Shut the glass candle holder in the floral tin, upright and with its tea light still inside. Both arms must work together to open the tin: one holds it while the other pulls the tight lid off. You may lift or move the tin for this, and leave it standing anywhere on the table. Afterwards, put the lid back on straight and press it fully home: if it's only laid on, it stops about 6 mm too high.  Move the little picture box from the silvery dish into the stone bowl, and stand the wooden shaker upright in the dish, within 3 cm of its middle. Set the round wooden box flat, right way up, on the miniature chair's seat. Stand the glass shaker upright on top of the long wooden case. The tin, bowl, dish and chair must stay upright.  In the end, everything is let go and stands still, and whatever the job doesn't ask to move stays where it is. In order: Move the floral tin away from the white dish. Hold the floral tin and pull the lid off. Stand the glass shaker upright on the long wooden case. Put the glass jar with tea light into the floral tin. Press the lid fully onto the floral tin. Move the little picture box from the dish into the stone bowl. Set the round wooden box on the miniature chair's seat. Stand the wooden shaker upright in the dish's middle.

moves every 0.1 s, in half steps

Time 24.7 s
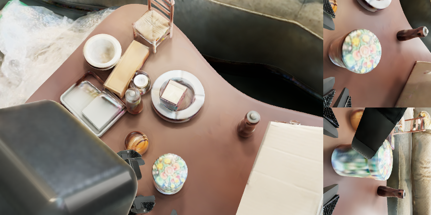C570 R499769286539534586591500459083e509687189 L495756296563576518526502403082e380679307

L510450522500520527500
L511452518499522526500
L512454519499522526500
L511462521500520527500e582514528
L512468519500520527500e592510526
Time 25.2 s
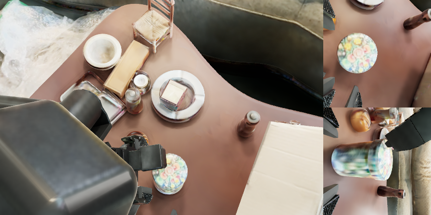C570 R499769286539534586591500459083e509687189 L495747299543590506506504400082e396680316

L509480516499520528500
L509486516499520528500
L508496512497520527500e595474544
L508504509497520527500e591458551
L502512515501516523500
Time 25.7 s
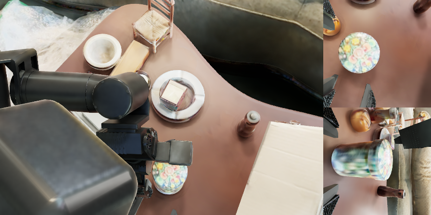C570 R499769286539534586591500459083e509687189 L496746301520598498488501401082e418676325

L503514508501512517500
L497514503501510514500e541468526
L500506500500506508500e524472524
L500500508
hold
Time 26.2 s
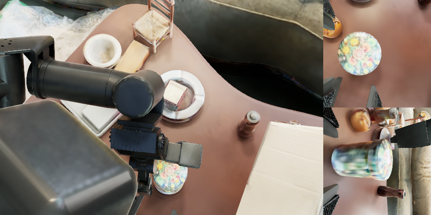C570 R499769286539534586591500459083e509687189 L496748302512599498482500402082e426671329

hold
hold
R508500521
R515502540
R512496535
R512496532
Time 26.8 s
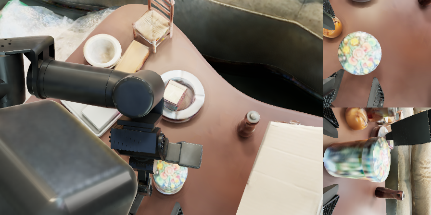C570 R501769291539534586591500459083e510688191 L496748301512599497482500402082e426671329

R510500531
R512498535e517510523
R510496528e520508520
R504496522
R502498518
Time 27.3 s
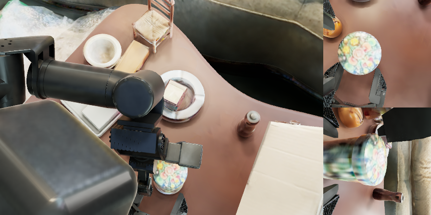C570 R504770297539534586591500459083e513690195 L496748301512599497482500402082e426671328

R504498517
R501498511
R502498510
R502498513e515504513
R505498515e518504516
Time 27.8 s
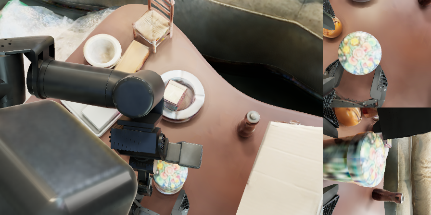C570 R505770300539535585591500458083e514690196 L496748301512599497482500402082e426671328

R501496514
R499498507
hold
hold
hold
R497500500500500500483
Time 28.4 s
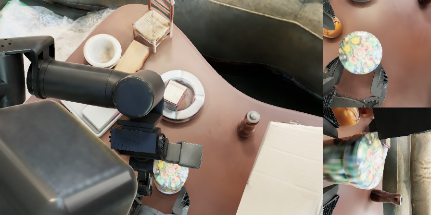C570 R505769301539534586591500459082e515691197 L496748301512599497482500402082e426671328

R497498500500500500483
R499498501500500500485
R500500500500500500485
R500500500500500500485
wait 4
L506518500500498500500
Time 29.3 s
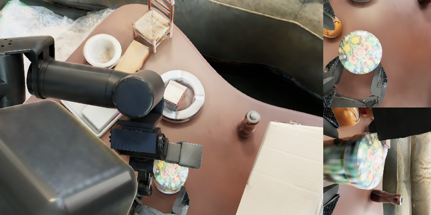C570 R505769301539534586591500459082e515691197 L496749302512599498482500402082e426671329

L510534501500494500500
L504526498e500490508
L503524497e502482518
L503526505500498500500
L500520506
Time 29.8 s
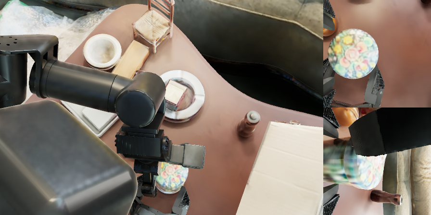C570 R505769301539534586591500459082e515691197 L498755302512599498485499401082e428670330

L504516501
L507516498e515478516
L505514497e517474520
L507506504
L510502501
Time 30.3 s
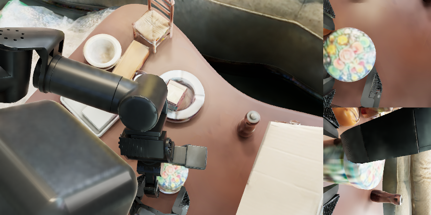C570 R505769301539534586591500459082e515691197 L500758302512599498486499401082e430667332

L511500497
L510500498e515484508
L513500498e519482509
L510498501
L507498501
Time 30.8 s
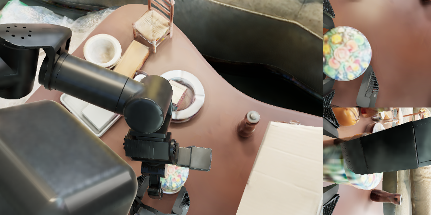C570 R506769301539534585591500459082e515691197 L501759301511599497485499401083e433665332

L506498500
L506498500
L506498500
L504498501501500499483
L504498501501500499483
L503498500501500499484
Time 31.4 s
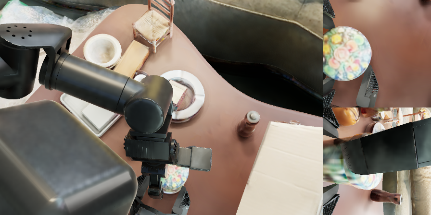C570 R506769301539534585591500459082e515691197 L501759301511599498485499401082e434665332

L503498500500500500484
L503500500500500500484
hold
hold
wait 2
R497504500 L503492500
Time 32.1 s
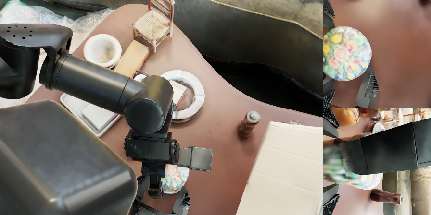C570 R506769301539534585591500459081e515691197 L502759301511599498485499401082e434665332

R497508500 L503486500
R499506499 L503480500
R500508497 L504472498
R501508496 L505468497
R500506497 L504472498e501476517
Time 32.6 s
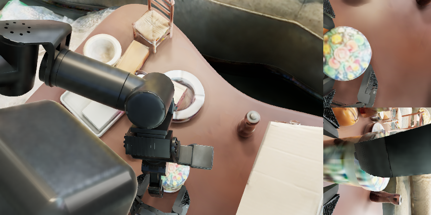C570 R506769302539533586591500459081e515691198 L502754301511599498486500401082e434663333

R500506497e510502509 L503476497e501476517
R500506497e513502509 L501484499
R497506497 L499490499
R501506496 L496490499
R502504494 L494488498
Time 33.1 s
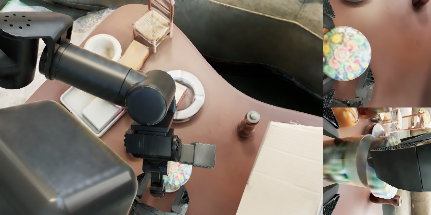C570 R505769302538533586591500459081e516691199 L503750301512599498486500401082e435660335

R502504494 L494486500
R501504496 L493488502e498484511
R504504496 L495494503e499486510
R504504496e507502507 L495500503
R503504497e507502507 L493504499
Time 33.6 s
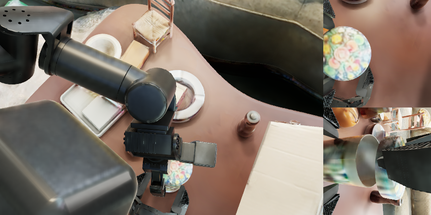C570 R505769302538534586591500459081e517691200 L503747301512599498486500401082e435658337

R501504499 L493502499
R503504497 L493502499
R504504498 L493502499
R504504498 L494502500
R504504498 L497502500
R503504497
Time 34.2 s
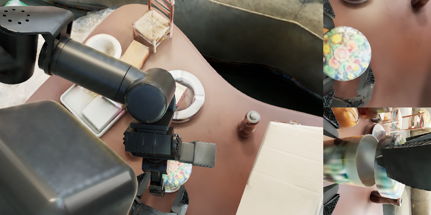C570 R505769302538534586591500459081e517691200 L502748301512599498485500401082e434658337

R503504497
R504504498 L477482501500496500490
R504504498 L456464504500492500490
R504504498 L438470506499490499490
R504504498 L434482508500490497490
R504504498 L428490508500490500490
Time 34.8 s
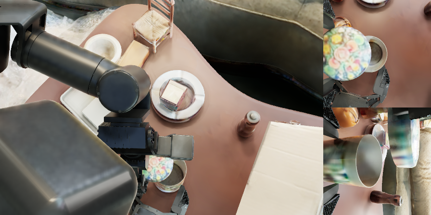C570 R505769302538534586591500459081e517691200 L489742303512599499492500400082e421657340

R504504498 L451494501499494501490
R504504498 L452502503500492500490
R504504498 L439506505499490499490
R504504498 L424512507500490500490
R504504498 L451506504500494500490
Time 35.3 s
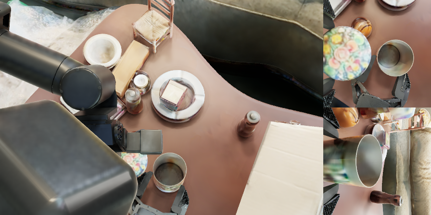C570 R505769302538534586591500459081e517691200 L474743304512599500499500400082e405657340

R504504498 L456520501500494500490
R504504498 L451534504500490500490
R504504498 L435544504499488501490
R504504498 L457528500500492500490
R504504498 L473540500500494500490
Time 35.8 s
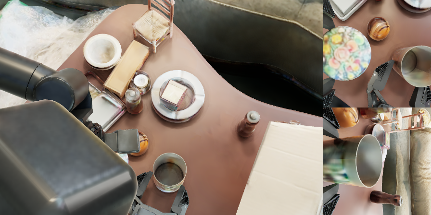C570 R505769302538534586591500459081e517691200 L464751305512599501506500400082e393658337

R504504498 L482556500499492499490
R504504498 L470572500499488501490e473528470
R504504498 L477548499499492501490e482522476
R504504498 L487550497499494501490
R504504498 L497562503501492499490
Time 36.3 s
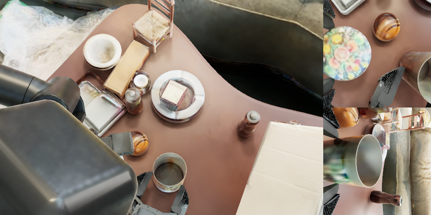C570 R505769302538534586591500459081e517691200 L460765306513599501513500401082e389662332

R504504498 L493572499500492500490
R504504498 L491552492499494501490
R504504498 L496542496
R504504498 L500540500500496500490
R504504498 L497538500
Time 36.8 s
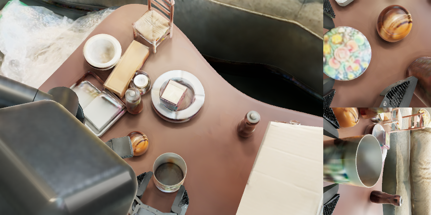C570 R505769302538534586591500459081e517691200 L458777306512599502517500402082e390667329

R504504498 L499524499
R504504498 L500518497
R504504498 L503518497
R504504498 L501520499
R504504498 L501512499
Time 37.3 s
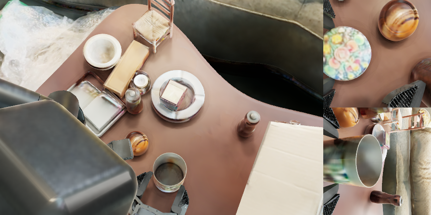C570 R505769302538534586591500459081e517691200 L458782306512599502518500402082e391669328

R504504498 L501510499e498510490
R504504498 L503512497e499510489
R504504498 L503516497
R504504498 L503516500
R504504498 L503510500
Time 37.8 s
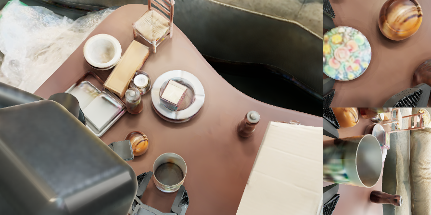C570 R505769302538534586591500459081e517691200 L458785306512599502518500402082e392670327

R504504498 L501504499
R504504498
R504504498
R504504498
R504504498
R504504498
R504504498
R504504498
R504504498 L501500499500498500514
R504504498
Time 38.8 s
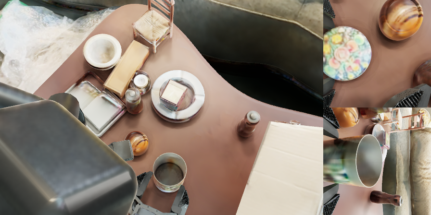C570 R505769302538534586591500459081e517691200 L458785306512599502518500402082e392670326

R504504498
R504504498
R504504498
R504504498 L500504500
R504504498 L496508499
R504504498 L484498497
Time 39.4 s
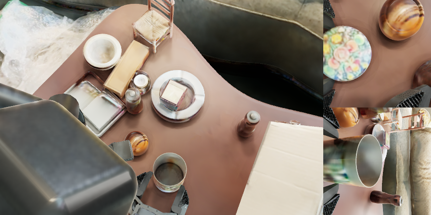C570 R505769302538534586591500459081e517691200 L458786306512599502519500402083e392671326

R504504498 L474488493
R504504498 L477462501
R504504498 L488440508500498497500
R504504498 L514432545502496491500
R504504498 L530436575505494488500
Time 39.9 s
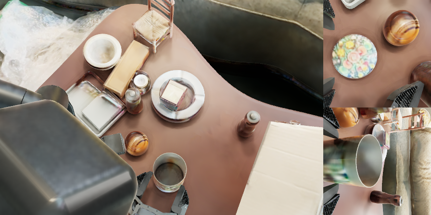C570 R505769302538534586591500459081e517691200 L455776306514599501520498402083e385665328

R504504498 L538440593506492487500
R504504498 L537442591505492486500
R504504498 L537442591505492486488e481472510
R504504498 L538442593508492485488e483476507
R504504498 L535450582506492487489
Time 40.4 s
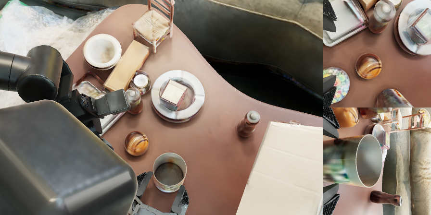C570 R505769302538534586591500459081e517691200 L465762329526596507526500403077e381657332

R504504498 L525460568504492490494
R504504498 L524464564504494490500
R504504498 L524472564504494490500
R504504498 L522480560505494491500
R504504498 L517486553504494493500
